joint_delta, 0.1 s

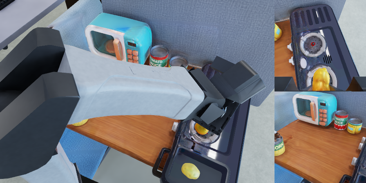R joints -43 93 62 -23 -17 -22, 308 -235 95, 62 -16 -77, -25 -97 0, 34. Camera -17 -184 577, 56 26 -79, 42 -91 0

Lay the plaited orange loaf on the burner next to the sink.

R488542493538468462495
